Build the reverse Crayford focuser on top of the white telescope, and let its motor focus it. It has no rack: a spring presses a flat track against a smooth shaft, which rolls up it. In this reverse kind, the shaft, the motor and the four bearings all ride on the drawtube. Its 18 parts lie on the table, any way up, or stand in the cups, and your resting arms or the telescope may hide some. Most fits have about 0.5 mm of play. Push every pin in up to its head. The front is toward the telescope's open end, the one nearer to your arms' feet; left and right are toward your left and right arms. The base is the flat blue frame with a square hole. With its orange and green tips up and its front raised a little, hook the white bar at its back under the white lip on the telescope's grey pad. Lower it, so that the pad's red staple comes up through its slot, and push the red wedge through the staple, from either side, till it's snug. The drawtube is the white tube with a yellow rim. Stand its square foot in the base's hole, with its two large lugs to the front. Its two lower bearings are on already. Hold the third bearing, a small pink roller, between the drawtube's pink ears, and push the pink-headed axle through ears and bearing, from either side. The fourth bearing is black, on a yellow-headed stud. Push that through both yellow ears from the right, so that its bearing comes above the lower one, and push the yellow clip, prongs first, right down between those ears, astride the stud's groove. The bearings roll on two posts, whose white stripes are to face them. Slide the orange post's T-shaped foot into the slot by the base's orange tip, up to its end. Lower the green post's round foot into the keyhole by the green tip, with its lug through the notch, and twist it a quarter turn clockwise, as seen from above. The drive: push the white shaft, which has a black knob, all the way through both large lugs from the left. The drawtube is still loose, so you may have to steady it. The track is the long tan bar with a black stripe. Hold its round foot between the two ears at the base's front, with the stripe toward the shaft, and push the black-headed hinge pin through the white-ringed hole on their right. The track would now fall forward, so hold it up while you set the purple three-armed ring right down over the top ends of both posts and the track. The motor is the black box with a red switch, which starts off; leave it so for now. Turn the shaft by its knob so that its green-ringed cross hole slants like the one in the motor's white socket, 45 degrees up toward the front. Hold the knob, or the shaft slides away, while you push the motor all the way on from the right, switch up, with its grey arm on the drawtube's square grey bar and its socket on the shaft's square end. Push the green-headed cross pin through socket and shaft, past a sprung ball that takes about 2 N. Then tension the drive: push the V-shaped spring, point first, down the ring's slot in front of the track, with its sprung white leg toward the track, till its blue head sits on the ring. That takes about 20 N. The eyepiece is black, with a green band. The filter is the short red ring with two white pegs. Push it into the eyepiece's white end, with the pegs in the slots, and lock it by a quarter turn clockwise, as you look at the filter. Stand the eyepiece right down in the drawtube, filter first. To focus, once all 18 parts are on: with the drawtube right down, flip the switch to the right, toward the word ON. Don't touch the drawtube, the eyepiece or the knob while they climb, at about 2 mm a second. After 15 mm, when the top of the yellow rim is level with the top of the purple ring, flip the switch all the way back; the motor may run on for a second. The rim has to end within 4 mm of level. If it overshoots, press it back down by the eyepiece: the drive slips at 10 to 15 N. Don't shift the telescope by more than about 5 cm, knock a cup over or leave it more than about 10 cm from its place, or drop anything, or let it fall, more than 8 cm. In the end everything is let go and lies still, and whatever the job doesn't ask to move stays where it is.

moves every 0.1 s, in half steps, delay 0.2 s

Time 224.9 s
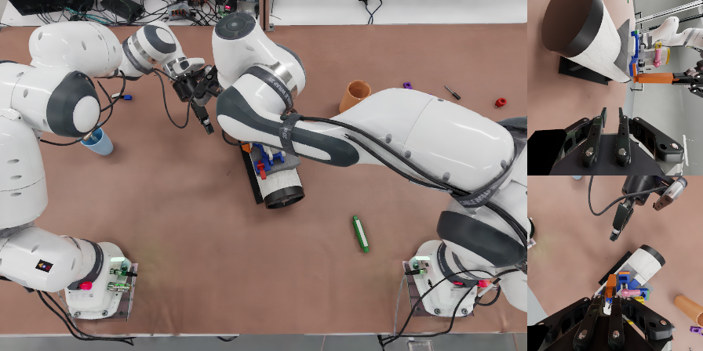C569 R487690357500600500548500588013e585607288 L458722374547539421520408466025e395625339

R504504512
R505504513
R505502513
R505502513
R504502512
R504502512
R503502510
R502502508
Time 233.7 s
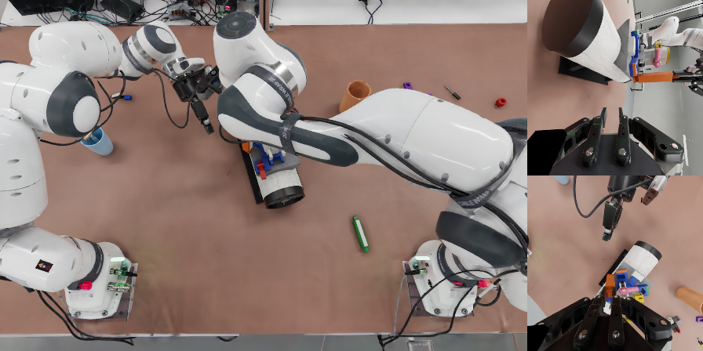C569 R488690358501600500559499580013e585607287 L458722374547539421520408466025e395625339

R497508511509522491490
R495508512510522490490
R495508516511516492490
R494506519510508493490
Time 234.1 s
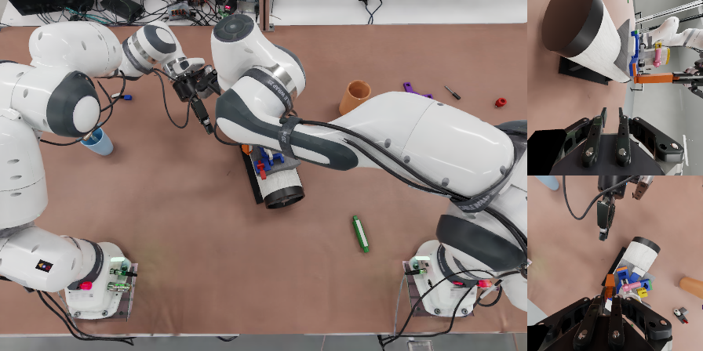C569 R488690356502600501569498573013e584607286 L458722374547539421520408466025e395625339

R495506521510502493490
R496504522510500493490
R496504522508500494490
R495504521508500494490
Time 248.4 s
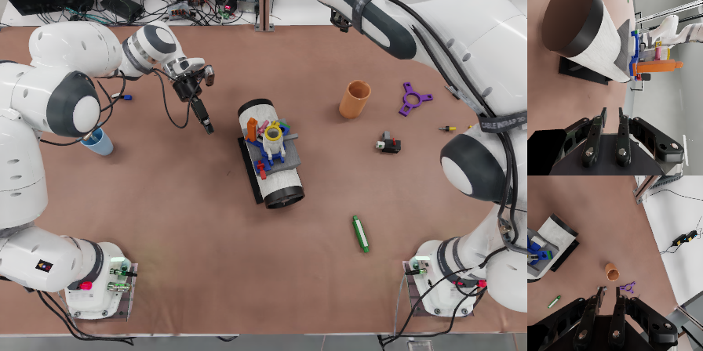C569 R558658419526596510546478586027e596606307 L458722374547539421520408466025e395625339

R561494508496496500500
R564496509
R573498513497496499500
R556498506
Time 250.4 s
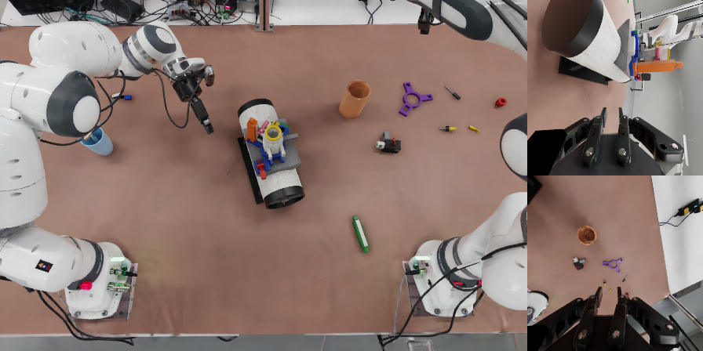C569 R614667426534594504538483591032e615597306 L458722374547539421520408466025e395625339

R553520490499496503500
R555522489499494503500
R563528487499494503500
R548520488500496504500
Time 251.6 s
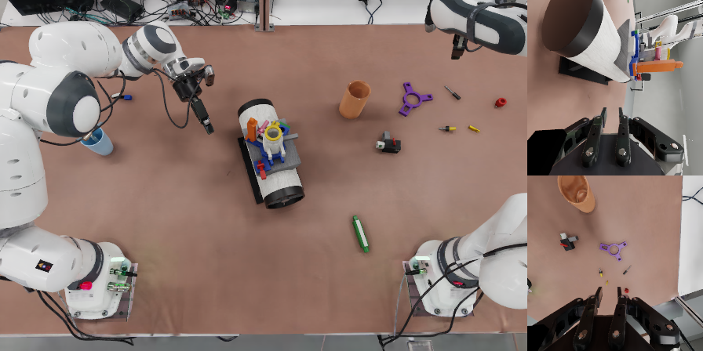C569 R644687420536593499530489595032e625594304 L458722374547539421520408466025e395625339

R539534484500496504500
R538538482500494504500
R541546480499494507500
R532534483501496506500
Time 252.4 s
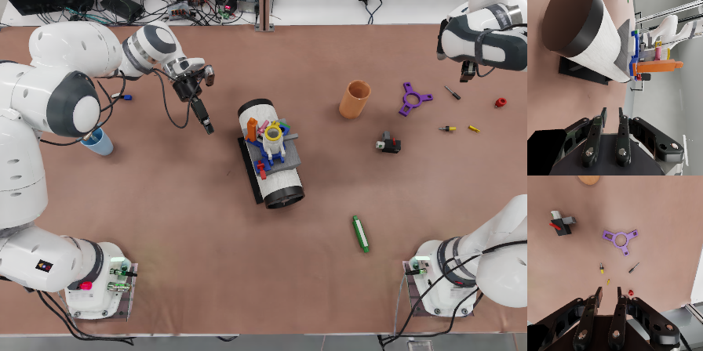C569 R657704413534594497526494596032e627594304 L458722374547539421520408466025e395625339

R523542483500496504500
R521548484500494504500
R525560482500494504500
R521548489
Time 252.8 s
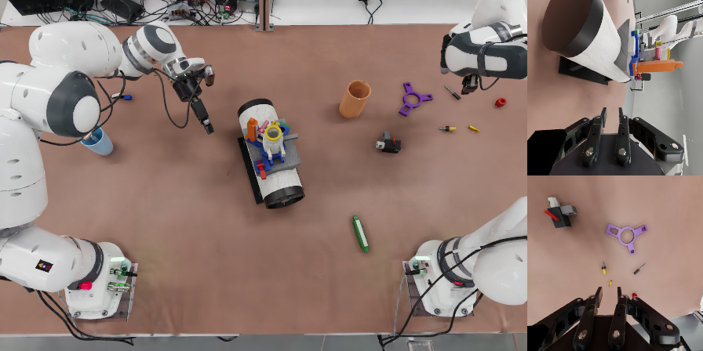C569 R662713407532595496522496597032e629594305 L458722374547539421520408466025e395625339

R521556489501498502500
R519562490499498503500
R518572488
R517562493499500503500
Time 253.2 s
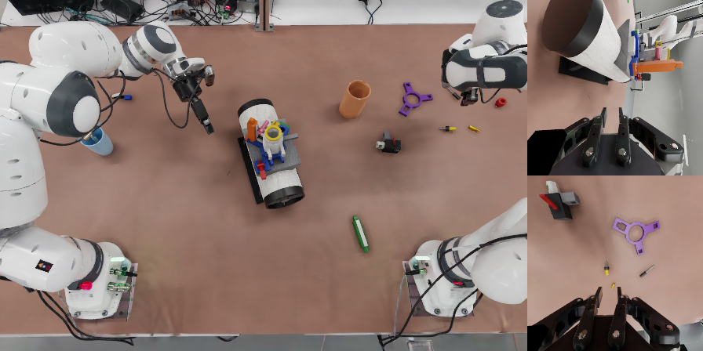C569 R665723402531595497518497598032e629594306 L458722374547539421520408466025e395625339

R514556497
R512548501499502503500
R508542502
R507536505502502504500
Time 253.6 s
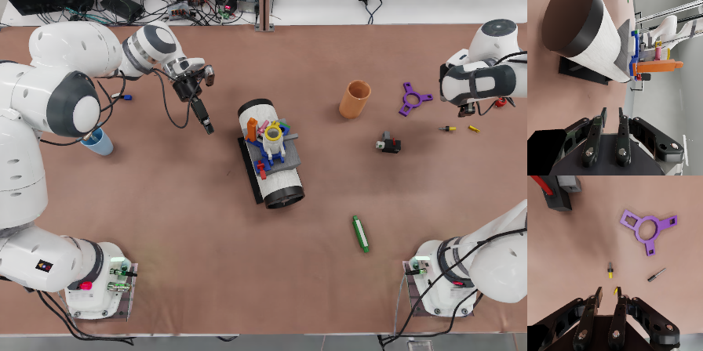C569 R668731399531595496516499599032e627596310 L458722374547539421520408466025e395625339

R506530506
R506524508502502504500
R505520509
R504518512
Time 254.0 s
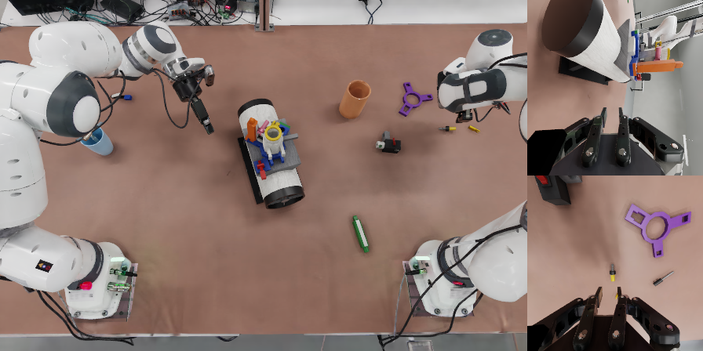C569 R669737396531595495515500599032e625598313 L458722374547539421520408466025e395625339

R504518512
R504520512502504504500
R504516512
R503510514e506508515
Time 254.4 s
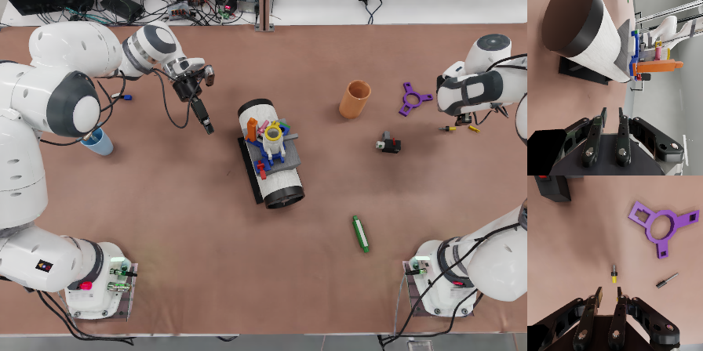C569 R669739395531595495514500599032e624598314 L458722374547539421520408466025e395625339

R502506517502504504500
R502502517504504503500
R503498519504504503500
R503498519
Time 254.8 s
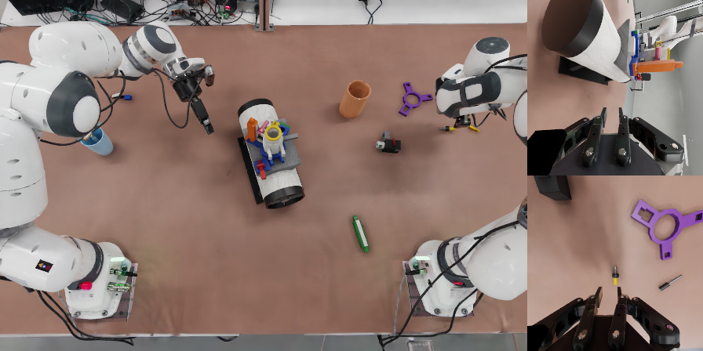C569 R669741395530595495514501599032e624599315 L458722374547539421520408466025e395625339

R502498517
R501496515
R501498511
R500500504
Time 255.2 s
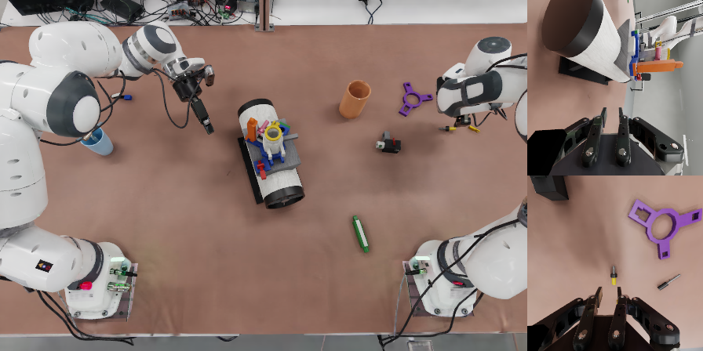C569 R669741396529596496515500599032e625599315 L458722374547539421520408466025e395625339

hold
hold
hold
hold
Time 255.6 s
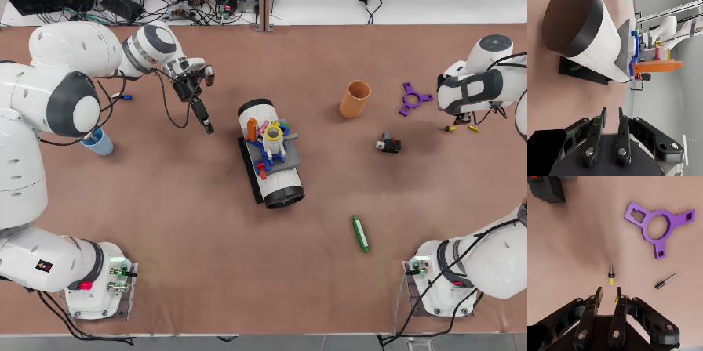C569 R669741397529596496516499599032e625599316 L458722374547539421520408466025e395625339

hold
hold
hold
R504520500
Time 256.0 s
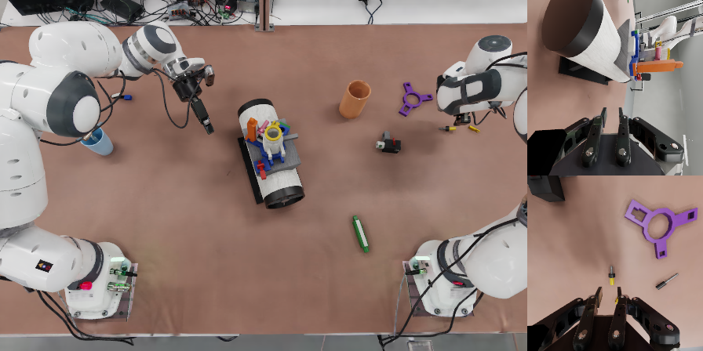C569 R670741397529596496516499599032e625599316 L458722374547539421520408466025e395625339

R511540499
R516552500
R522556502
R519544506
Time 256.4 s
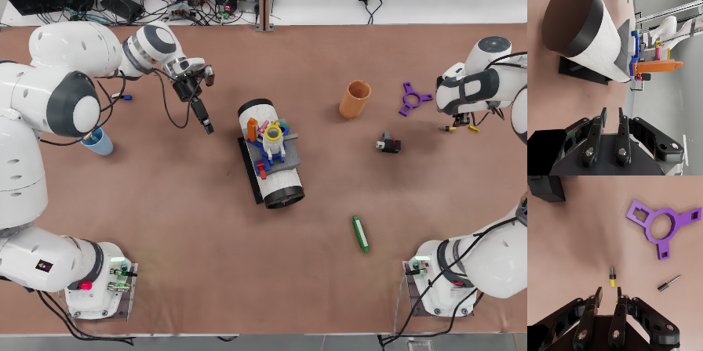C569 R669744396528596495516501599032e624600318 L458722374547539421520408466025e395625339

R515534508
R511526508
R508520507
R510518506
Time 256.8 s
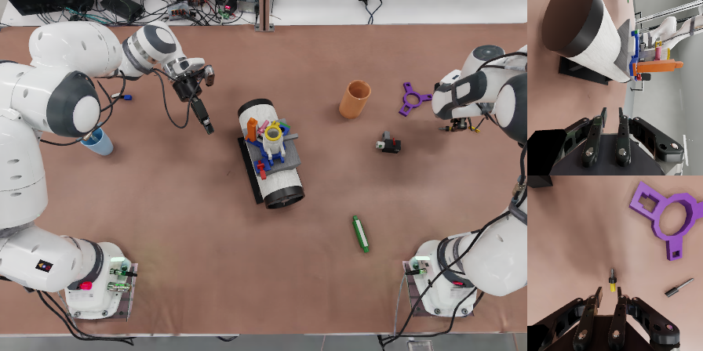C569 R672751396529596494516501599032e623605323 L458722374547539421520408466025e395625339

R509516504
R509516504
R507518505
R506514506
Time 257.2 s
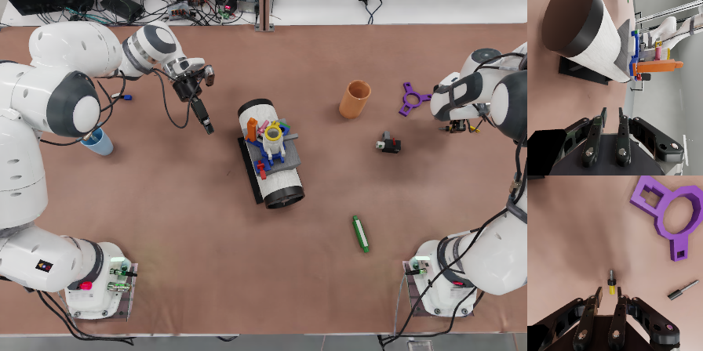C569 R673754396529596494516501599032e622606326 L458722374547539421520408466025e395625339

R506510506
R504504507
R504500507
R503500505
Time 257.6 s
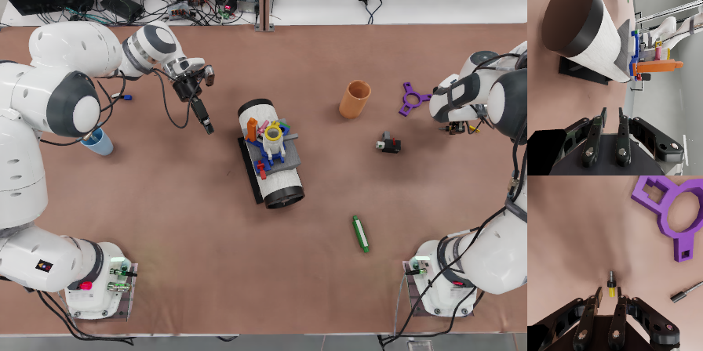C569 R673755396529596494516501599032e622607327 L458722374547539421520408466025e395625339

R503500505
hold
hold
hold
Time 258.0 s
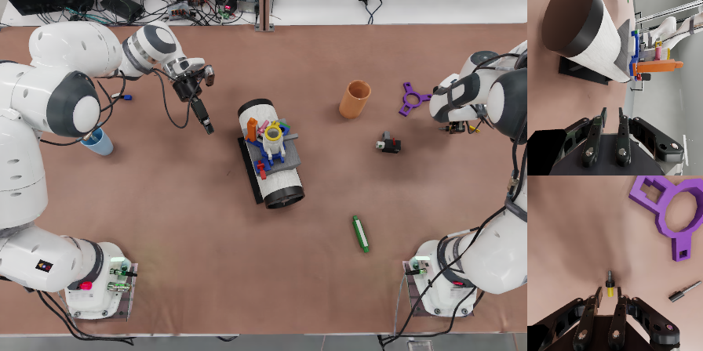C569 R674755397529596495516500599032e622607327 L458722374547539421520408466025e395625339

hold
R498500496
R498500496
R498500496
R498500496
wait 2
R499498498500500500469
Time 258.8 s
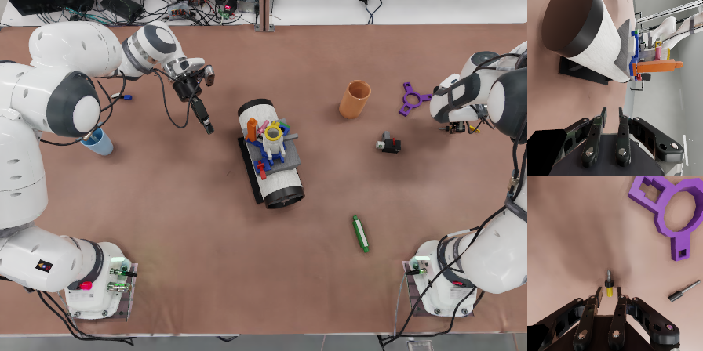C569 R674756397529596496516500599032e623607327 L458722374547539421520408466025e395625339

R499498498500500500469
R499498498500500500469
R499498498500500500484
R499498498500500500489
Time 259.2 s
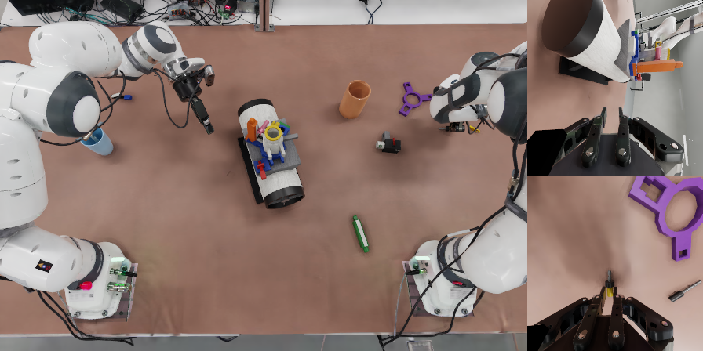C569 R674756397529596496516500599014e623607327 L458722374547539421520408466025e395625339

R499498498500500500489
R499498498500500500489
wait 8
R497468499 L511488492504488507500
R497438499498502501490 L520478482507476512500
R495434498 L523472479507476512500
R486416496494504506490 L530458471507472512500
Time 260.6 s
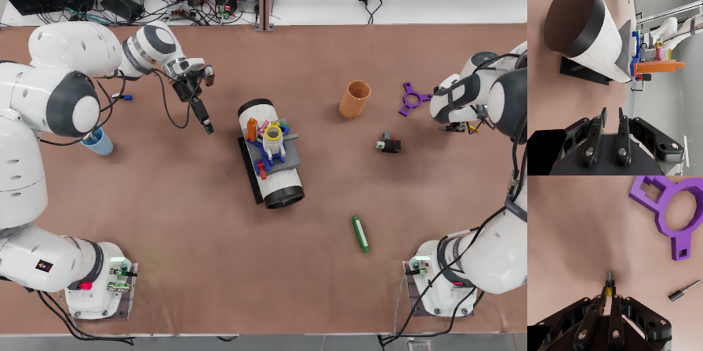C569 R674754397529595496516500599012e623606325 L458723374549542423523409465025e395622338

R482406492490506507490 L533452469508470514500
R480396493490508507490 L535452468506468515500
R486414499494506506490 L526462472504474512500
R479414500494508506490 L526460472503474510500
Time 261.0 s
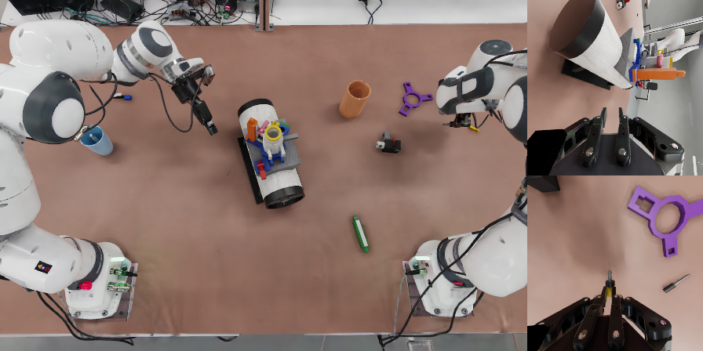C569 R671743395526596491517504598012e625601318 L462718371554549431534413464025e393614330

R476414497491508505490 L530460475504472512500
R470406495490510503490 L534456475507468512500
R479420502493508499490 L529462478505474509500
R471420502494508501490 L531456472505472509500
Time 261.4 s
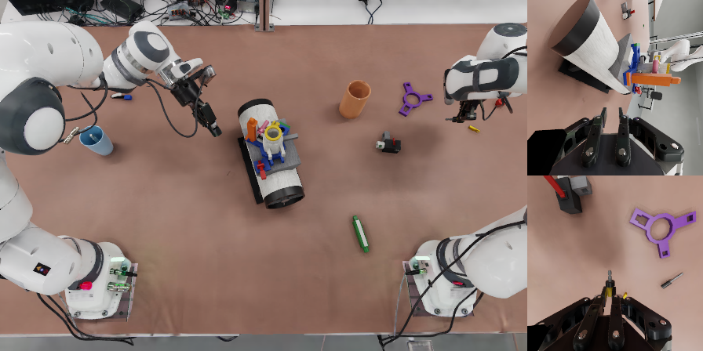C569 R667734394521597487519509598012e629596311 L465715368557554438542416466025e392606322

R466420496494510501490 L532452471505470509500
R458412493491510500490 L537450471506468511500
R470426498495508498490 L531456474505474509500
R462424497495508498490 L532452471505474509500
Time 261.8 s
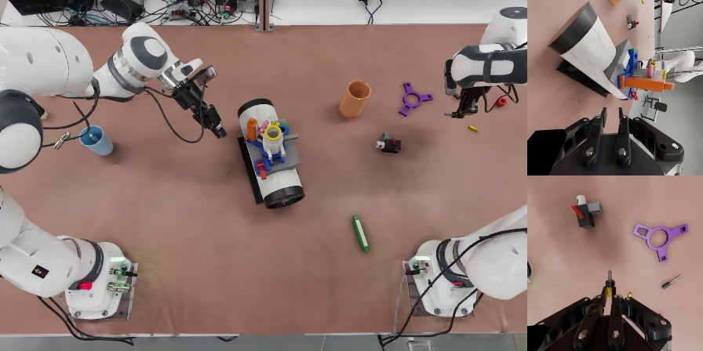C569 R661724392516597483521514597012e633594305 L469710364560560447551420468025e390600313

R458426493493510499490 L537450471505472509500
R448420492491510500490 L541446471505468509500
R460432497495508498490 L534454475504474507500
R453434498495508498490 L535450472504474507500
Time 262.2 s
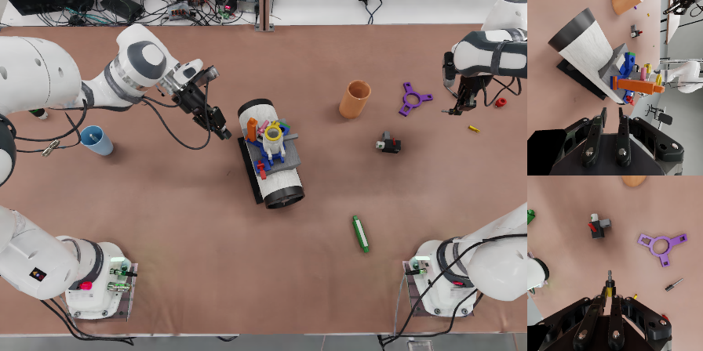C569 R652715389512597477524520595012e636592299 L474705360562567458561426471025e387594301

R446434493496510500490 L535450472504472507500
R434430490494512501490 L540446469505468509500
R445440495496510500490 L533454473503474505500
R438442495495510503490 L534452470503474505500
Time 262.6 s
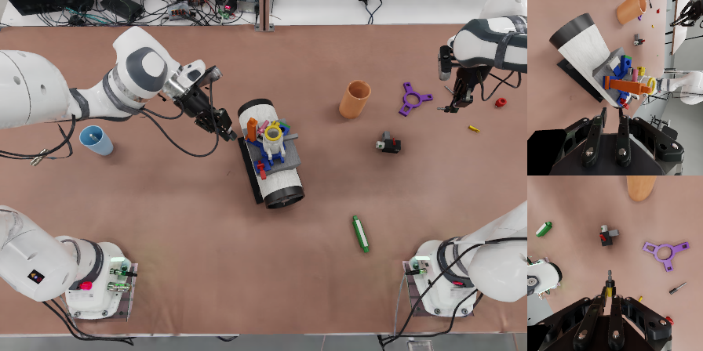C569 R645709387511596474525523594012e637591296 L478701357562571466567430475025e384591294

R433442493495512503490 L533450473504474507500
R424440489493514504490 L535448472505470509500
R438448495495512503490 L530456475504476507500
R435448494495512503490 L525458475505478509500
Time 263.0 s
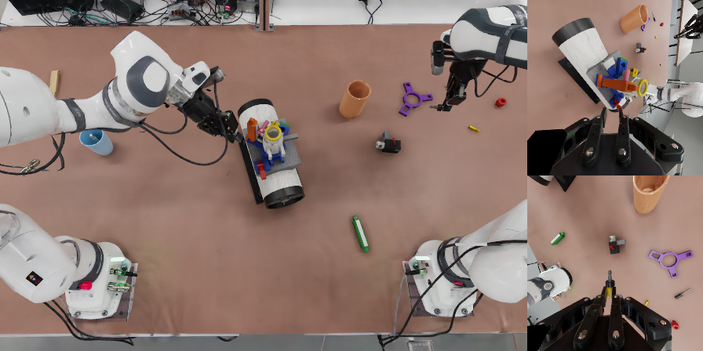C569 R634702384507595470527527592012e638590294 L483695353561576478574435483025e380589285

R430448492495512503490 L522460477504476512500
R419444489492512502490 L522460477505474513500
R435452494494510501490 L519464481503478510500
R431454494494510501490 L518464479505478509500
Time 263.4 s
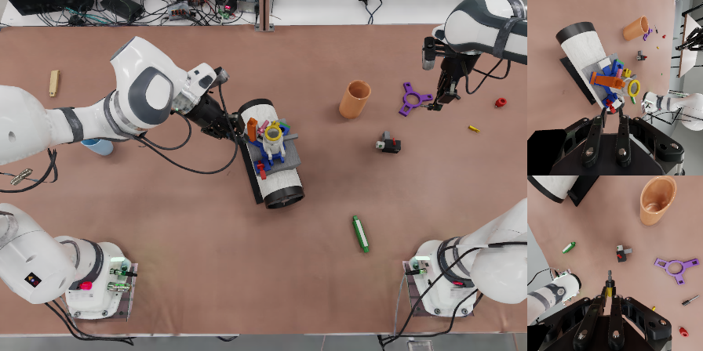C569 R625698381503594467528531591012e638590293 L487691350560579486578439489025e377588279

R427456491494512501490 L516466480506476511500
R416454488494512501490 L519464481507474512500
R433458493496512500490 L517468482506480511500
R430460492494510501490 L511476487503486505500
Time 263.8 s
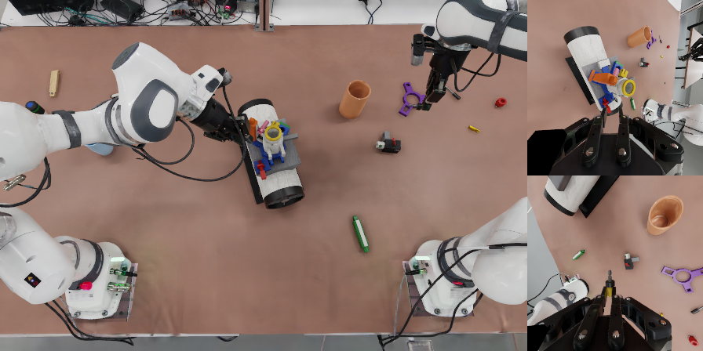C569 R614694379500593464529535589012e637590293 L489687348556583495583444496025e376588275

R425460491495512503490 L503484496499492503500
R414458487493512504490 L496490502
R433464493494510501490 L496492505
R427466491493510499490 L497490504
